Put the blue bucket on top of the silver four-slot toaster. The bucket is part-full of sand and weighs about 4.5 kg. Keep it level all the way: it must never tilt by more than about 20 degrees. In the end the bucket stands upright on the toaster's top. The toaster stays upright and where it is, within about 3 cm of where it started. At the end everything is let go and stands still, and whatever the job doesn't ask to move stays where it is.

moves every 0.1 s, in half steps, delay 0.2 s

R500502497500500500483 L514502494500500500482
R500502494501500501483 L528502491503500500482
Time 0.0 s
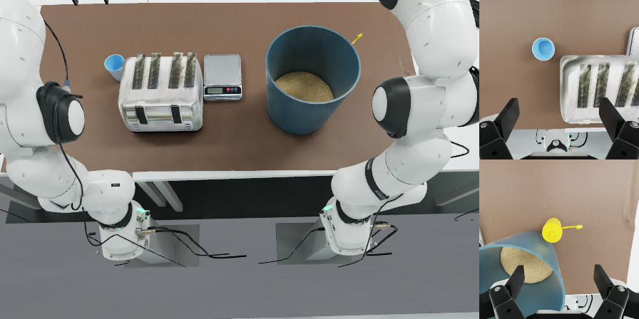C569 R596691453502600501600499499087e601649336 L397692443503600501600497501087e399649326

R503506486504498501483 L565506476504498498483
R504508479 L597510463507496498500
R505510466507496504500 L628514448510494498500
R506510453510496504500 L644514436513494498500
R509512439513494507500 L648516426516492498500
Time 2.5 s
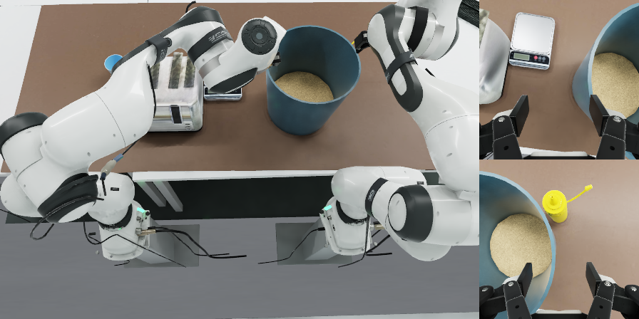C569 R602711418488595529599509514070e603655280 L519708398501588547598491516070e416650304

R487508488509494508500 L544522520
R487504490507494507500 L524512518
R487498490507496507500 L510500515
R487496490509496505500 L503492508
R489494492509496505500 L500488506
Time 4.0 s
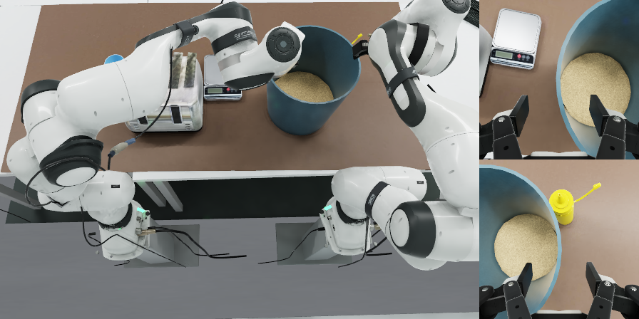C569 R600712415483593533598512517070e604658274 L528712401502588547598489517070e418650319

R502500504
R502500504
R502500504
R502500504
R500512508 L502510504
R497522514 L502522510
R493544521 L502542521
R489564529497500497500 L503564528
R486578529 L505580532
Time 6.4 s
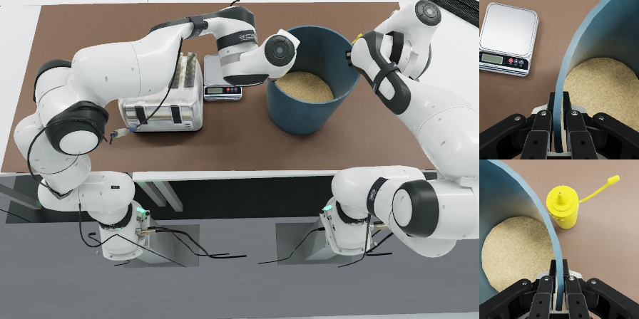C569 R597730422483593532598512517011e605654283 L528729411501588547598489518011e417653335

R504506501 L503510497
R504496501 L503500497
R504486501 L503490497
R504480501 L503482497
R504472501 L503476497
R504472501 L503476497
R504472501 L503476497
R504472501 L503476497
R504472501 L503476497
R504472501 L503476497
R503472503 L503476497
R502472504 L503476497
R502472507 L503476497
R502466510 L503470500
R502462513507502501490 L503466500
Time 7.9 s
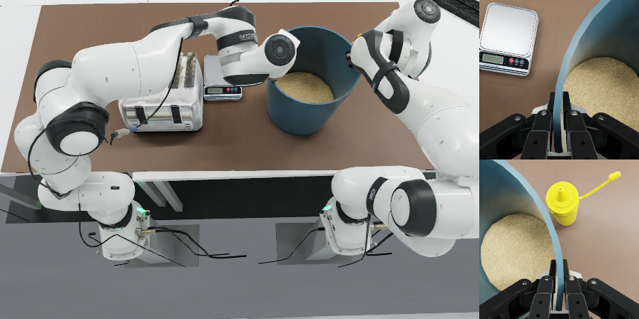C569 R597730421484594529598511518011e604653283 L528729410501589546598490517011e417653335

R503450514507504501490 L503452503
R502440516507504501490 L503442506506500497490
R500422517509504503490 L503422508507502498490
R500406520511504503490 L502406513508502500490
R500390523511506503490 L500388517510502498490
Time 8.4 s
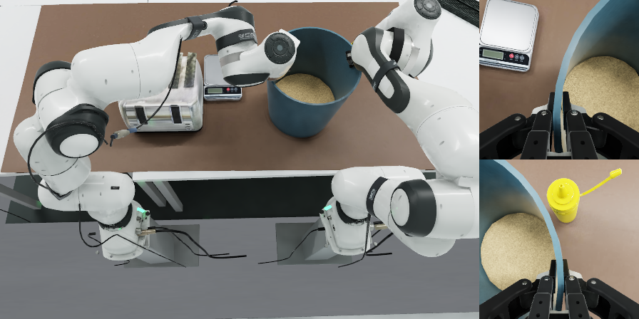C569 R597728420484595527598511519011e604653283 L528728408502590543598489518011e417653333

R502380521511506503490 L500378517510502498490
R502376518511506503490 L502372516510502498490
R502376518511508503490 L502372516508502500490
R502378518511508503490 L502372516508502500490
R503380517511508503490 L502376516508502500490
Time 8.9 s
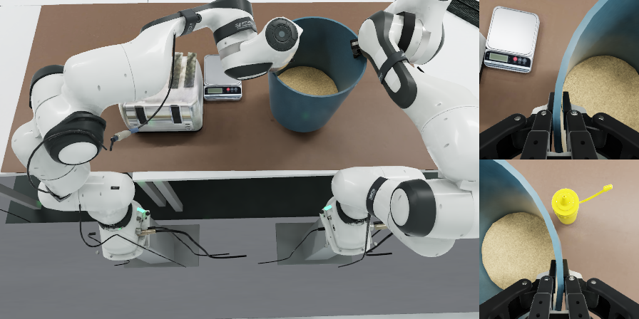C569 R597714421484595526597511520011e604653283 L528715409502590544598489518011e417652330

R503382517511508503490 L503378514507502498490
R503382517511508503490 L503380514504502498490
R502382518511508503490 L502380516
R502384521511508503490 L502382518
R503390525511508503490 L503390523
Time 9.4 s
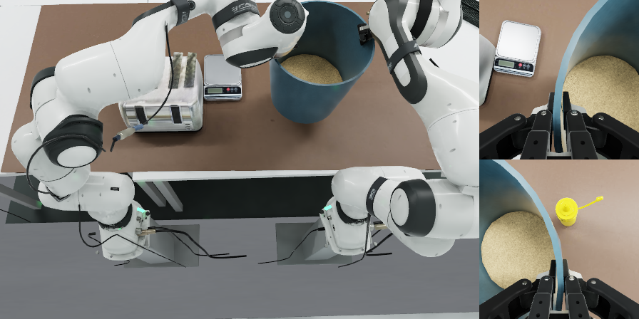C569 R597699420484595527597511520011e604653283 L528699407501589546598490518011e418652329

R505398530511508503490 L503398528
R506414534511508503490 L506414534504504496490
R507426539510508501490 L507428539506504497490
R507444542510508501490 L507444542506504497490
R507456542510506501490 L505456541506502497490
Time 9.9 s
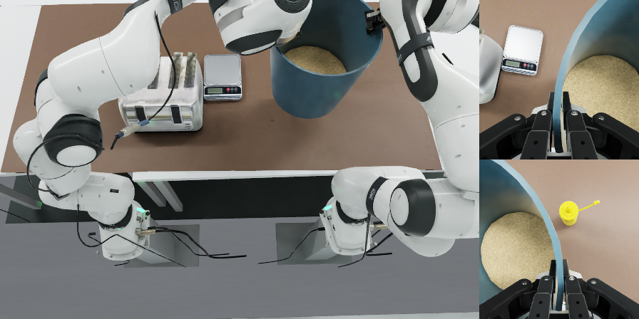C569 R596686417484595527597511519011e604653283 L528686405501589545598490518011e419652330

R505466541511506503490 L505464541506502497490
R504468540511508503490 L504466540507502498490
R505468538511508503490 L505466538507502498490
R504466537511508503490 L504466537507502498490
R504468537511506503490 L504468537506502497490
